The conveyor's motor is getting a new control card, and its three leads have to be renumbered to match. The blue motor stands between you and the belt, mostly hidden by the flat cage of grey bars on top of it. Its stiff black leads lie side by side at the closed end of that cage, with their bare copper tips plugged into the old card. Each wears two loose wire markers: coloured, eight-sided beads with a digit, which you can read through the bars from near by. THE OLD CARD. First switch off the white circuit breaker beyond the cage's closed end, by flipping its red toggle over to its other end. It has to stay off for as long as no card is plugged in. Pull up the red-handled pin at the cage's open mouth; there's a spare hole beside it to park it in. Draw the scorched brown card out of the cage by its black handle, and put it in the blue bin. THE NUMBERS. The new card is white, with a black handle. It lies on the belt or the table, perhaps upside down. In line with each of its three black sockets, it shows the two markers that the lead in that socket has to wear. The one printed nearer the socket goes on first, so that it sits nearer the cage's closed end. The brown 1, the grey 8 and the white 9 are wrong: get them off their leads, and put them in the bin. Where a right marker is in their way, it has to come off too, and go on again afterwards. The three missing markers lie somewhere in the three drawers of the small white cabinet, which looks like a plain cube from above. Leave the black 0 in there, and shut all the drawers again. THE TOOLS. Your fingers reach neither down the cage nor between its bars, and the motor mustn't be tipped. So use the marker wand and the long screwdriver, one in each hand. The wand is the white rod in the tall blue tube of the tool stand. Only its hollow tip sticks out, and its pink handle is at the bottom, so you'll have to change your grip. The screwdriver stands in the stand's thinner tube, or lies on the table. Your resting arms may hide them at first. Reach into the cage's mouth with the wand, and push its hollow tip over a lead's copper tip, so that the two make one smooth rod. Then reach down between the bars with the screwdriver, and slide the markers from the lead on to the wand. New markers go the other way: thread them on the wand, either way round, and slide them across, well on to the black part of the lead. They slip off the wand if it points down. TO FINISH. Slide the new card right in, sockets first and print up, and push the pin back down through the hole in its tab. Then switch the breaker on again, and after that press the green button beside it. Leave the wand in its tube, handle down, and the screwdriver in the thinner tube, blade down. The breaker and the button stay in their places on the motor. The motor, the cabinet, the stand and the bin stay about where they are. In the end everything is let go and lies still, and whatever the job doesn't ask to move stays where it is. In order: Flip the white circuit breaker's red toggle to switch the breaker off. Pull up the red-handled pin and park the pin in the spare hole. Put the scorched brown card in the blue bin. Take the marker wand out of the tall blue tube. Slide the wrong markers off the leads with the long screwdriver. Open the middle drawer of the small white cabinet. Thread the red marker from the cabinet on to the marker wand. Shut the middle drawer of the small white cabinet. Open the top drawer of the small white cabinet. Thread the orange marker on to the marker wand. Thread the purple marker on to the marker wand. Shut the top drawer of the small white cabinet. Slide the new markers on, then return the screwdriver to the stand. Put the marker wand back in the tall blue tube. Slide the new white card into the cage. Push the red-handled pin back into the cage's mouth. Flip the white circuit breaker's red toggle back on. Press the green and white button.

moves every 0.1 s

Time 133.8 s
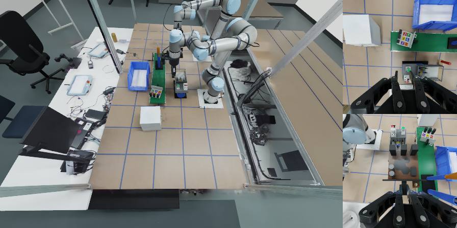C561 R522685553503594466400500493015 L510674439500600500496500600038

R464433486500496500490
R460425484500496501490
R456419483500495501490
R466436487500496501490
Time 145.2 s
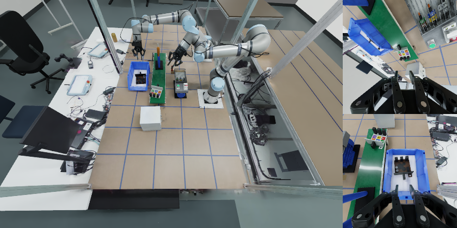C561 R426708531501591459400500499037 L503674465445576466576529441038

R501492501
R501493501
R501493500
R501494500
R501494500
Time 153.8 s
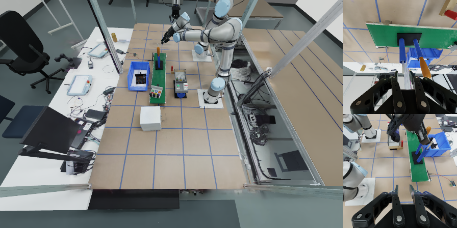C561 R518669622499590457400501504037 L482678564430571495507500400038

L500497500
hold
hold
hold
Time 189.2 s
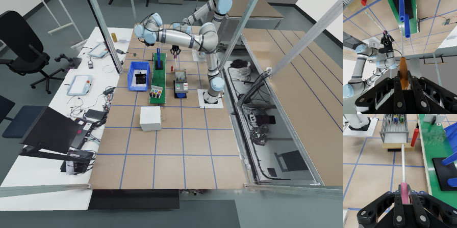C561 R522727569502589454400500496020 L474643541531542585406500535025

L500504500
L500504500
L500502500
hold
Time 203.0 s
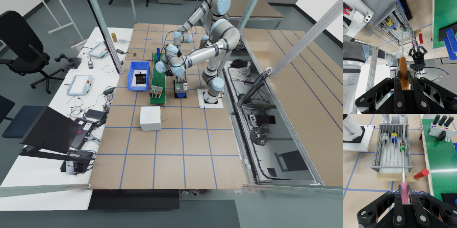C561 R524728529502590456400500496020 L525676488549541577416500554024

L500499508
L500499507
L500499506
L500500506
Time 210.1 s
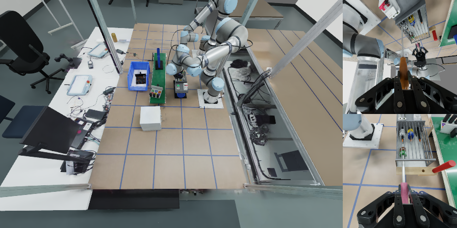C561 R541728536501590456400500496020 L543669474549541577416499554024

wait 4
R500500499 L501503500
R500500497 L501505500501500500490
R501500496 L501508500
R501500496499501499490 L501510500
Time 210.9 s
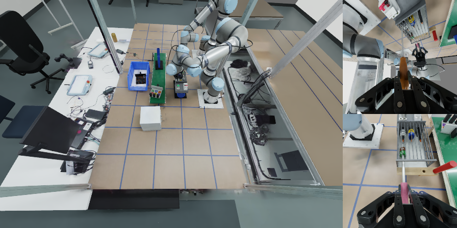C561 R542728536502590456400500496020 L543670475549541577416499554024

R500500496 L500508500
R499499496 L500508500
R499499495 L500508500
R499499495 L500507500
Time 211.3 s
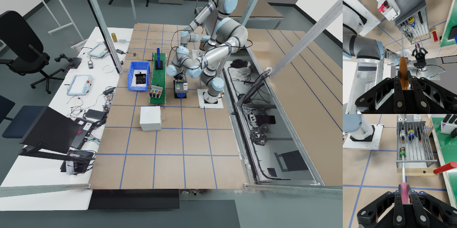C561 R542728535502590456400500497020 L543672475549541577416499554024

R499499495 L500508500
R499500495 L500507500
R499500495 L500507500
R499500496 L500506500
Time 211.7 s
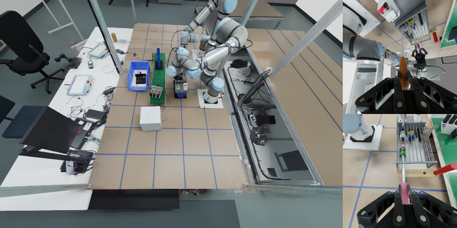C561 R542728534502590456400500497020 L543674475549541577416499554024

R499500496 L500506500
R499499496 L500505500
R499499496 L500505500
R499499496 L500505500
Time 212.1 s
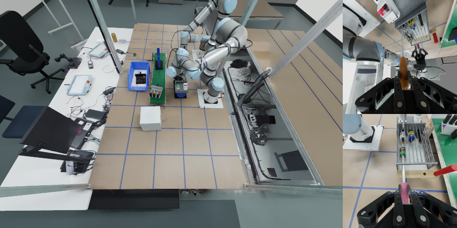C561 R542728533502590455400501497020 L543675475549541577416499554024

R499500497 L501505500
R499500497 L501504500
R499500496 L501503500
R499500496
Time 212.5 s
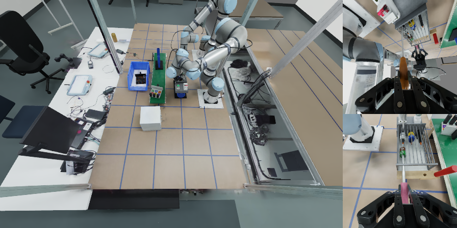C561 R542728532502590455400501497020 L543676475549541577416499554024

R499500496
R499500496
R499500496
R499500496
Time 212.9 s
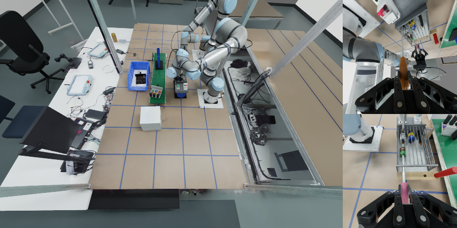C561 R542728531502589455400500497020 L544676475549541577416499554024

R499500496
R499500497
R499500498
hold
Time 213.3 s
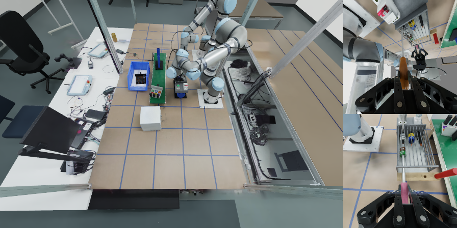C561 R542728530502590455400500497020 L544676475549541577416499554024

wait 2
L499500503
L499500505
L499500509
L499500512
L499500515
R500500500501500501490 L500500517
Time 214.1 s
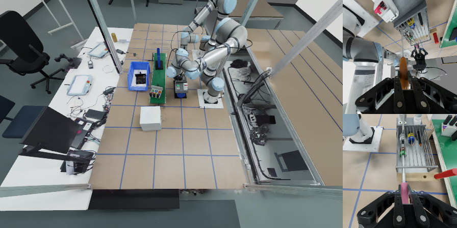C561 R542728530502590455400500497020 L543676477549541577416499554024

L500499517
L500499518
L500499518
L499500518
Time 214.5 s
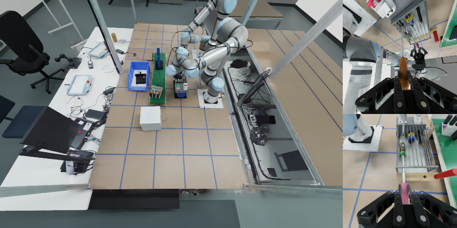C561 R542728530501590456400500497020 L543676481549541577416499554024

L499500518
L499500517
L500500514
L500500513
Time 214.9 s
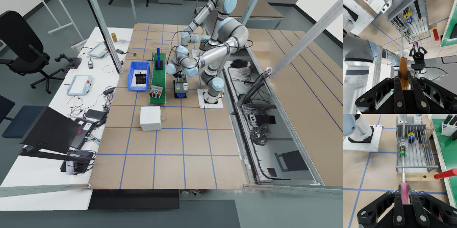C561 R542728530501590456400500497020 L543676485549541577416499554024

L500499512
L500499512
L500499511
L500500511
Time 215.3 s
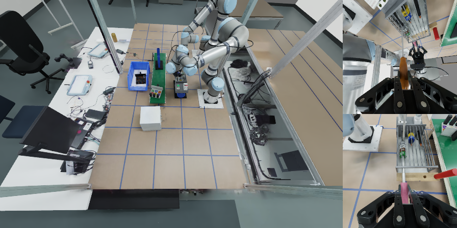C561 R542728530501590456400500497020 L543676487549541577416499554024

L500500510
L500500509
L500500509
L500500508
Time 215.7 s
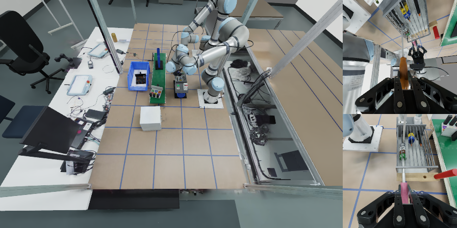C561 R542728530501590456400500497020 L543676490549541577416499554024

L500500508
L500499507
L500499506
L501499506
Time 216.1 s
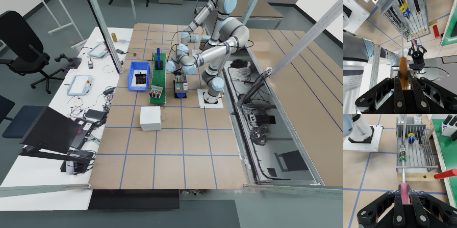C561 R542728530501590456400500497020 L543676491549541577416499554024

L501500505
L501500505
L500500505
L500500505
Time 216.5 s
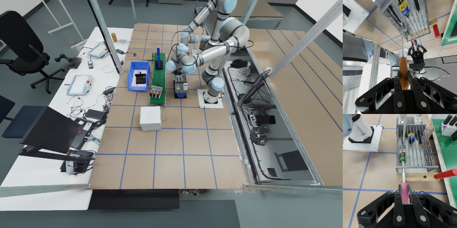C561 R542728530501590456400500497020 L543676492549541577416499554024

L500500505
L500500504
L500500504
L500499505
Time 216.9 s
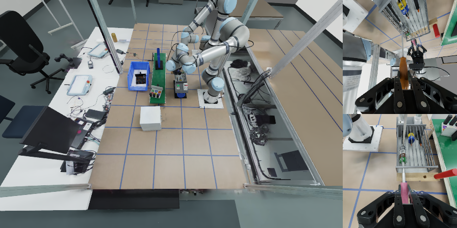C561 R542728530501590456400500497020 L543676493549541577416499554024

L500499505
L500499504
L500500503
L500500502
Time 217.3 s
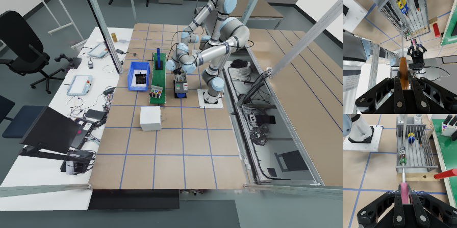C561 R542728530501590456400500497020 L543676494549540577416499554024

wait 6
L501497497
L501494495
R500500503 L501488494
R500500505 L500482494
